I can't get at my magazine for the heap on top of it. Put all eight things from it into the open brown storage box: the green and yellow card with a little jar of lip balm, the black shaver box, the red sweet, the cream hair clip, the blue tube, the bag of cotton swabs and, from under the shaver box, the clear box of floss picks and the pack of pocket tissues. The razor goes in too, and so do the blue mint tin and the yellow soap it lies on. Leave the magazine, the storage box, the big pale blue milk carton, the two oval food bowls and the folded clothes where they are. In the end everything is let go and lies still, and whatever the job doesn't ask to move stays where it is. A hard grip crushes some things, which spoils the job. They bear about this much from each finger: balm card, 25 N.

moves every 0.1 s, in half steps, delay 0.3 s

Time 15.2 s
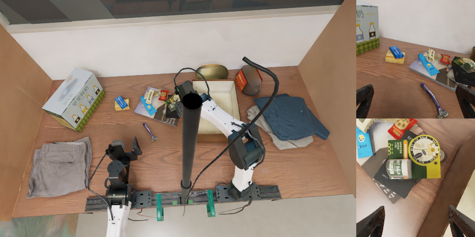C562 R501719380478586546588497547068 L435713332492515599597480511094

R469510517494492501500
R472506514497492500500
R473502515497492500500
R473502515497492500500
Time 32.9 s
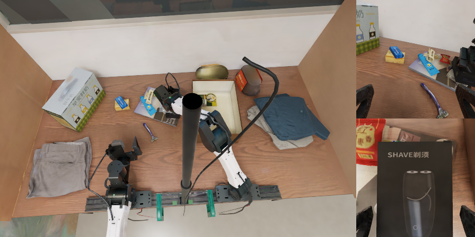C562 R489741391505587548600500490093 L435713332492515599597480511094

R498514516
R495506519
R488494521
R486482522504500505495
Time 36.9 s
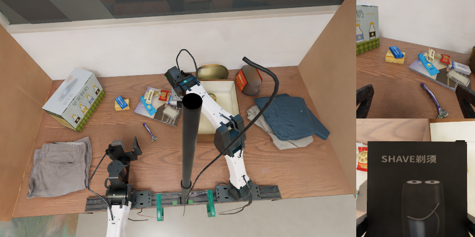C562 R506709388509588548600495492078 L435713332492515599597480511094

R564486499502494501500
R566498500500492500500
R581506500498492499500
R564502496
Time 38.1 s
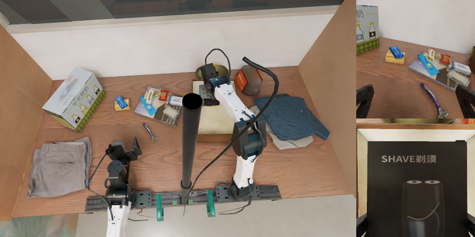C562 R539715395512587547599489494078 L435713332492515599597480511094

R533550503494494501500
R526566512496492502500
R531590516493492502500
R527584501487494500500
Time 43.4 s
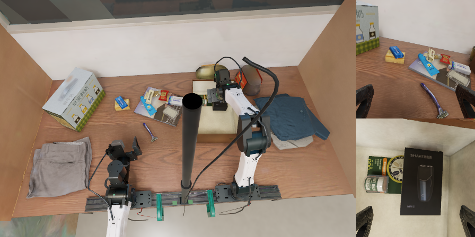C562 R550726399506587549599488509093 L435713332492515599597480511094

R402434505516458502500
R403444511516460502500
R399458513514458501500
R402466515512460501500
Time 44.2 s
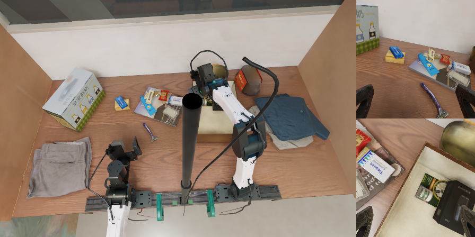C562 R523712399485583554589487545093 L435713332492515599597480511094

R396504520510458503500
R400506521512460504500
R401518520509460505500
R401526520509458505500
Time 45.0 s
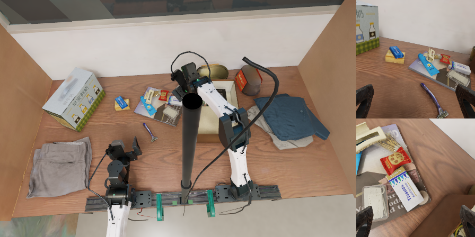C562 R497719405465580548567486573093 L435713332492515599597480511094

R443540509508470503500
R448528508508474503500
R452518506509476505500
R458516505508478506500
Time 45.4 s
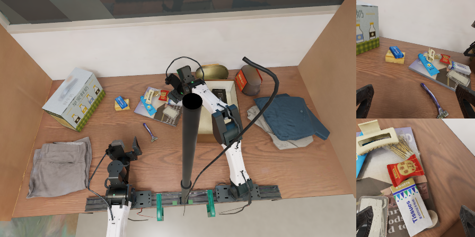C562 R489728408457579543556486582093 L435713332492515599597480511094

R462516503506482505500
R465514503505484504500
R468512506506486502500
R468510506508486503500
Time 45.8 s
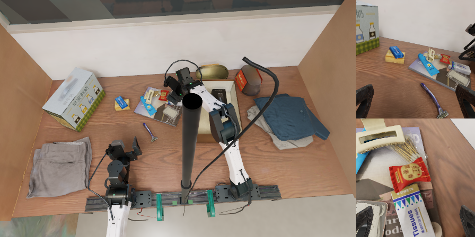C562 R486733409452578541550486586093 L435713332492515599597480511094

R471510505508486503500
R471510505505488504500
R473508502505490504500
R476502502505492504500
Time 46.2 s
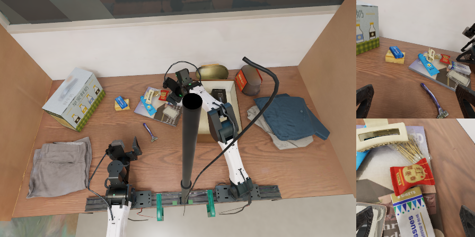C562 R484736410451578539546485587093 L435713332492515599597480511094

R479498501506492502500
R480500500504492501500
R480500500503492502500
R479498501503492502500
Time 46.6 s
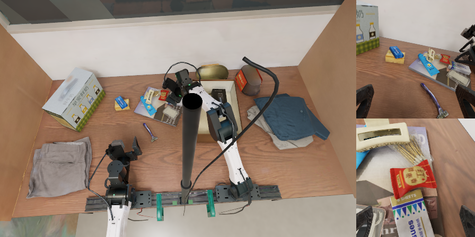C562 R483737411449577539545485588093 L435713332492515599597480511094

R480498500503494502500
R484498498
R488498496
R492500497
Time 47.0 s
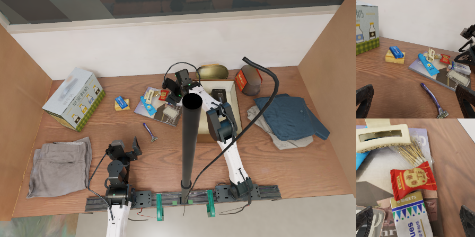C562 R483738411449577538544485589093 L435713332492515599597480511094

hold
hold
hold
R490518503
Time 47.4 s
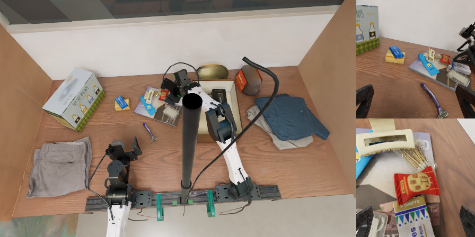C562 R481737410447576538542484589093 L435713332492515599597480511094

R482538504500498500500
R474550508
R475548509
R480530513
R485516513
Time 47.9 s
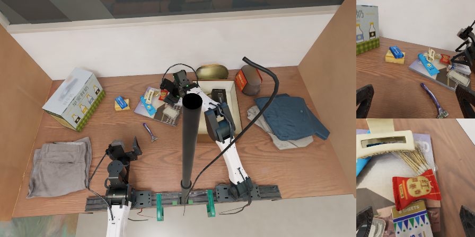C562 R479739411446575539541483589093 L435713332492515599597480511094

R489510514
R491512511
R495512506
R496512505
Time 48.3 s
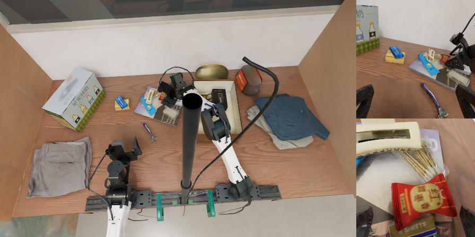C562 R475746413446576537540484590093 L435713332492515599597480511094

R494508508
R497508508
R498508506497504498500
R501508506495504496500
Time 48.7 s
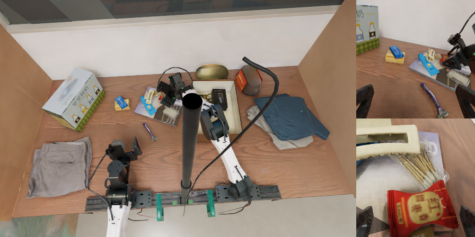C562 R473748415445575538539483590093 L435713332492515599597480511094

R502508504495504496495
R503506502497504498495
R506506499497504498493
R507506498497504498493
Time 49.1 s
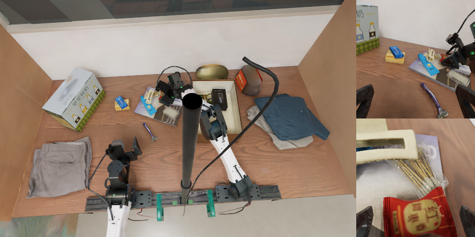C562 R471748416445575537539483591092 L435713332492515599597480511094

R507506498497504498493
R507506498497504498493
R507506498497504498493
R506506499497504498493
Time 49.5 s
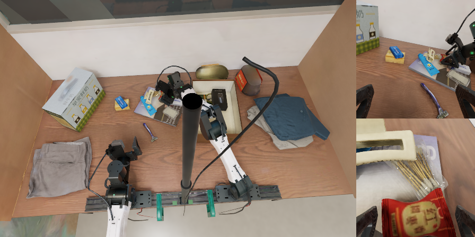C562 R471748416445575537539483591082 L435713332492515599597480511094

R504504498500504497493
R503502500500502497493
R503502500501500498493
R502502501500500500495
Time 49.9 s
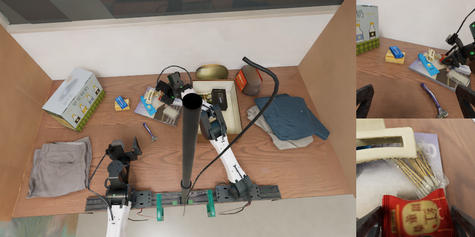C562 R472749416446576537540484590073 L435713332492515599597480511094

R501502498500500500495
R503486500500500500506
R504472501
R515440494500506500500
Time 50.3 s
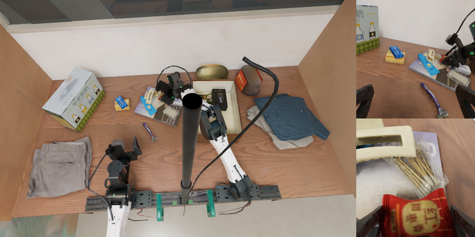C562 R472749416447576537540484590071 L435713332492515599597480511094

R524406488503512502500
R543368480505522504500
R557336476508532506500
R541360489509526507500
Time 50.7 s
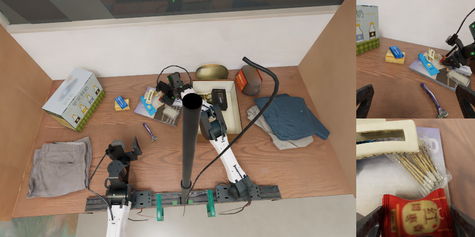C562 R473749415448577536540486590071 L435713332492515599597480511094

R558376487509530507500
R584402476504536505500
R596418473502540504500
R599412486507540508500
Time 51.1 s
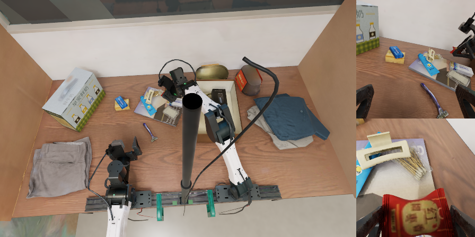C562 R479731410452577543551485585071 L435713332492515599597480511094

R602414493509540507500
R576436496508530506500
R576448496506530505500
R583456491506532505500
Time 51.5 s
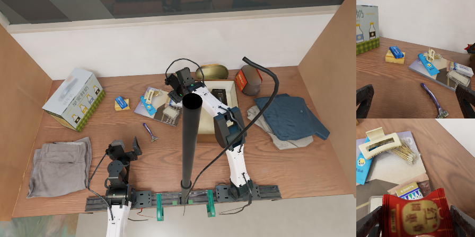C562 R491722404459577549564486575071 L435713332492515599597480511094

R600454489506536505500
R578452497509528505500
R580454498509528505500
R585464492509530505500
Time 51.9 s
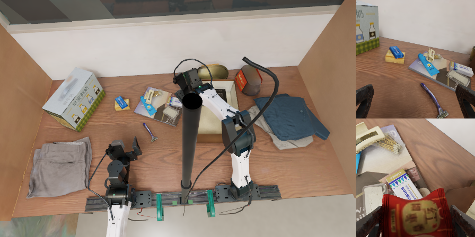C562 R502719401467577554575487565071 L435713332492515599597480511094

R601468487506536505500
R580464494508528503500
R580468498509528505500
R585476498509530505500
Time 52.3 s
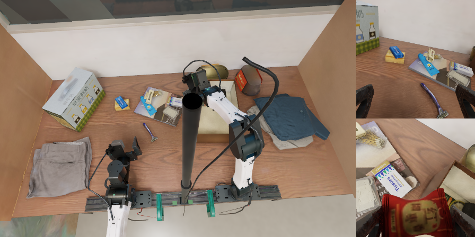C562 R513717399474576559583487554071 L435713332492515599597480511094

R602484496506534505500
R581480500508528503500
R576486506508528503500
R578496510509528502500
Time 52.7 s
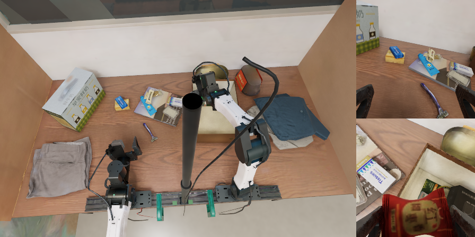C562 R524716398481576563590487542071 L435713332492515599597480511094

R594508512506532502500
R575500508506526502500
R565510517506524502500
R560524527506526502500
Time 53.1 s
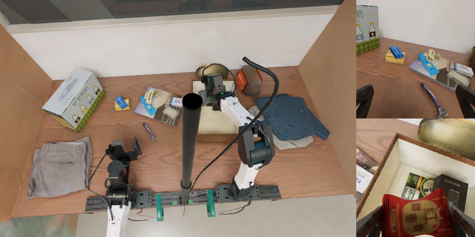C562 R535718399489575565595488530071 L435713332492515599597480511094

R570546534504530501500
R558550520498524499500
R551558522496522499500
R542552530500522500500
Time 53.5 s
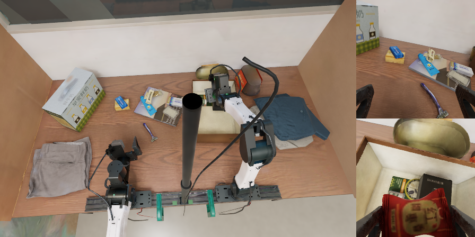C562 R544720403496572570598488518071 L435713332492515599597480511094

R543552536502522501500
R538532529503520500500
R534514531506514499500
R530502536507512501500
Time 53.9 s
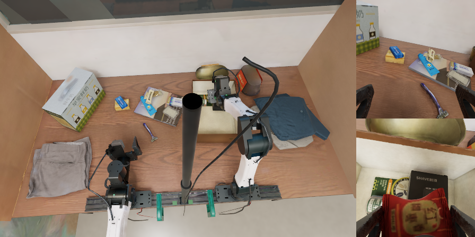C562 R549731407503573568599488509071 L435713332492515599597480511094

R529502538507510501500
R527500534507508501500
R524496531508506499500
R522488527508506499500
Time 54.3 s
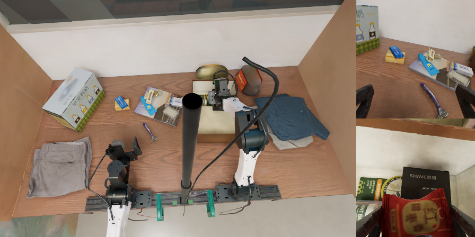C562 R551737409507575566599488504071 L435713332492515599597480511094

R522488527507506501500
R524488528507506501500
R524492531507504501500
R524494528507504501500
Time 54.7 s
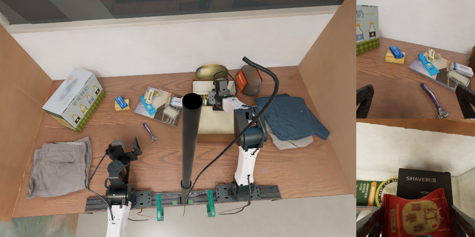C562 R552740411507575566599488503071 L435713332492515599597480511094

R519490525507504501500
R517484521507502501500
R515482519507502501500
R515482519507502501500
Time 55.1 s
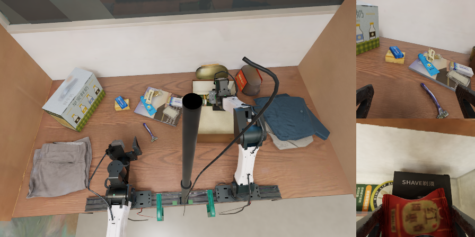C562 R553742413508575566599488502071 L435713332492515599597480511094

R515484519507502501500
R515482519507502501500
R512486514
R507492508
R500496503
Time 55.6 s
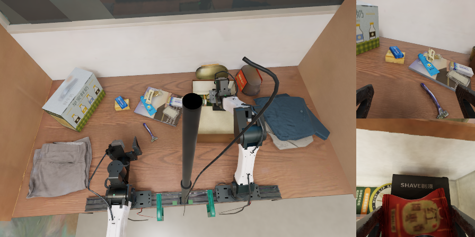C562 R554741414508574567599488501071 L435713332492515599597480511094

hold
hold
R499498502500500500516
R499498502500500500516
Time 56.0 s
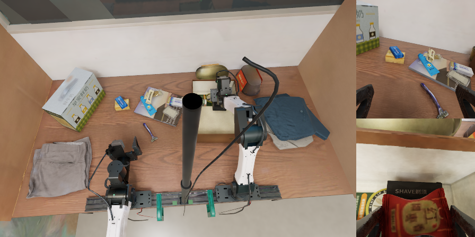C562 R555740415509572568599488500071 L435713332492515599597480511094

R499500502500500500509
R500504497
R500504497
R500504497
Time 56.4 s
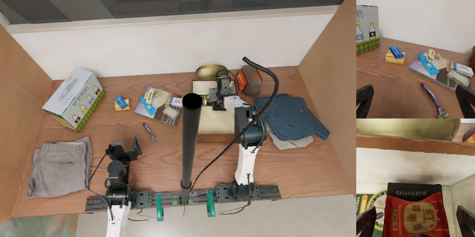C562 R555739416509572569599488500086 L435713332492515599597480511094

R500504497
R500504497
R500504497
R500504497
R500504497
R500504497
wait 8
R493480482
R487458467
R474424445494490501500
R465380435498480503500
R439354435501470506500
R417360431498462506500
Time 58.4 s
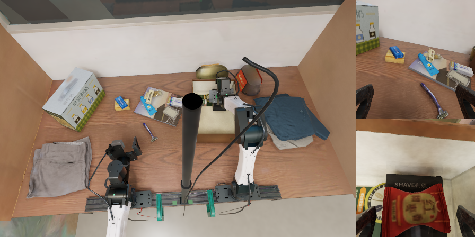C562 R556741413509574566599488500086 L435713332492515599597480511094

R406396442495462506500
R404412461498462506500
R408416472501466506500
R431424482505474506500
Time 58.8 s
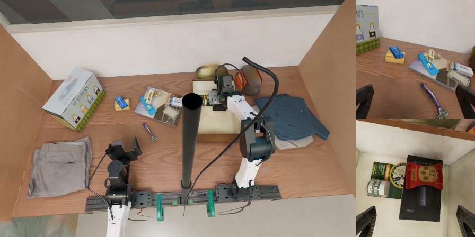C562 R549725399502581558599489513086 L435713332492515599597480511094

R426428488507474508500
R418434485504474505500
R402438480499468504500
R420448489502474504500
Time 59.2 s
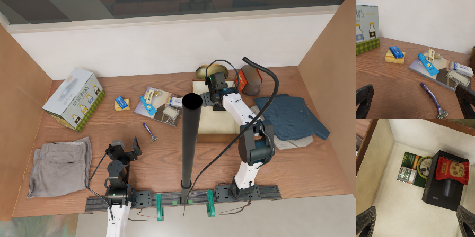C562 R539721393493585552596491527086 L435713332492515599597480511094

R422466493499476504500
R417486489493474502500
R400492486492468501500
R420486489496474502500
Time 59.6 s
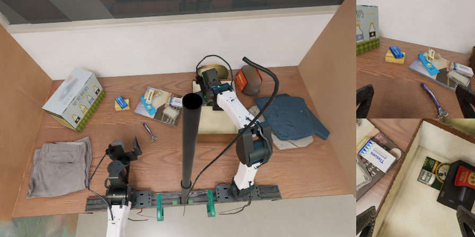C562 R526714390485586548591493540086 L435713332492515599597480511094

R423488491496476502500
R421492492494474501500
R402500490492470501500
R420498489494474501500
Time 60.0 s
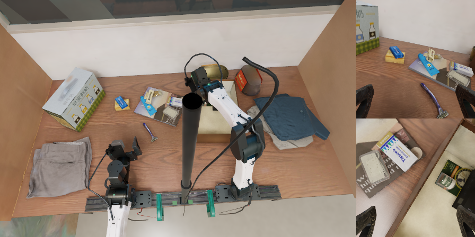C562 R515715388481589540585495552086 L435713332492515599597480511094

R425506490496474502500
R426512491494474501500
R415524490493470499500
R430518489494476501500
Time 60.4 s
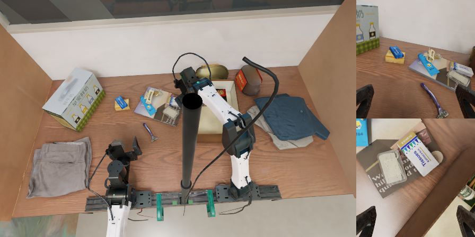C562 R504718386478592533578496562086 L435713332492515599597480511094

R442528490494476501500
R452534496496476499500
R454544497496476499500
R456542494496478499500
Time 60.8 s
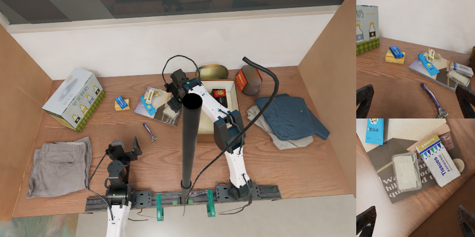C562 R494724385477594525570498571086 L435713332492515599597480511094

R464530495496480502500
R469516501500482503500
R473510502502484504500
R475508503502486504500
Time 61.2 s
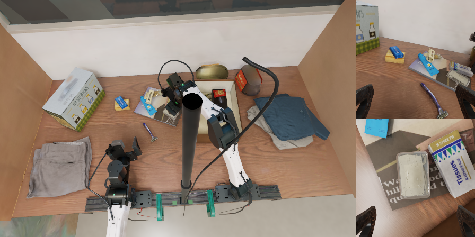C562 R490734385478596518564499577086 L435713332492515599597480511094

R475506503501488506500
R475506503501490506500
R478502503504490505500
R476502504504492505500
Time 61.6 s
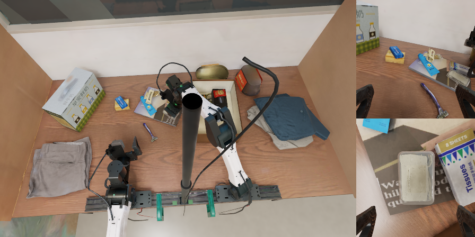C562 R489739385479596516559500581086 L435713332492515599597480511094

R479504501502492504500
R481504498499492504500
R480498500501494506500
R480490503504494505500
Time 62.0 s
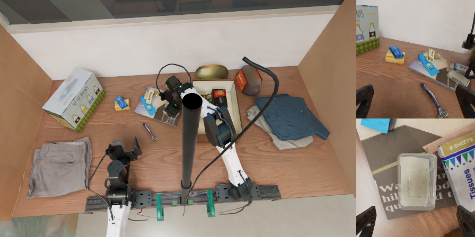C562 R489741385478596515557500582086 L435713332492515599597480511094

R480486503504496505500
R482486501504496505500
R482486501504496505500
R482488501504496505500
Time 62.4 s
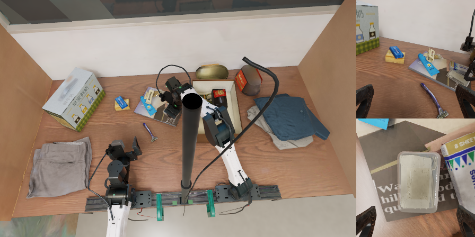C562 R489743385478597514556501583086 L435713332492515599597480511094

R486488499
R490492500
R497494500
R499494502
R502496501
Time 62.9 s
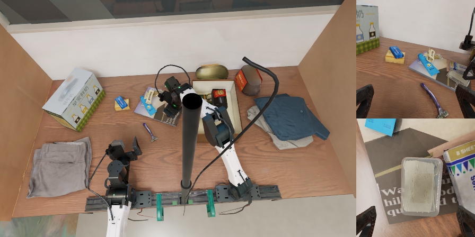C562 R487742385476596515555501584086 L435713332492515599597480511094

R502496501
R502496501
R502496501
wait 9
R496514505500504500495
R493528509500506500495
R491538508498508499495
R495544504495508496500
R497554500494508495500
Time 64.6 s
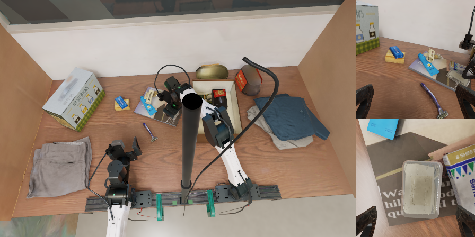C562 R486742386475595516555500584083 L435713332492515599597480511094

R496556499494506495500
R496554499494504495500
R498554496492504494500
R498550496494504495500
